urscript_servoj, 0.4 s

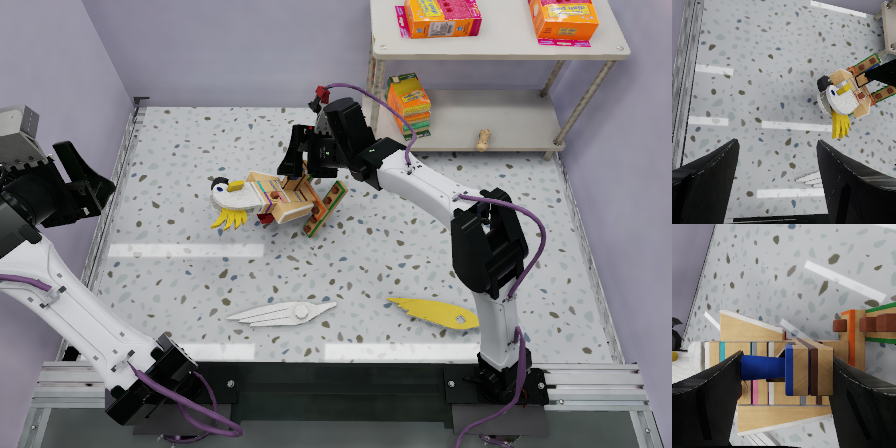R joints 39 119 99 -14 -18 33, 411 101 170, 43 73 -53, 42 -69 -59, 63. L joints 50 66 102 -82 46 20, 212 381 389, 86 -10 -50, 3 -97 24, 64. Camera -170 15 961, 49 0 -87, 0 -100 1
servoj([0.6742, 2.0793, 1.7328, -0.2435, -0.3147, 0.5704]) # right
rq_move(70) # right
servoj([0.8688, 1.1573, 1.7880, -1.4307, 0.8020, 0.3578]) # left
rq_move(66) # left

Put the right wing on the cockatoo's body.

servoj([0.6538, 2.0393, 1.6530, -0.1877, -0.3629, 0.6468]) # right
rq_move(190) # right
rq_move(65) # left
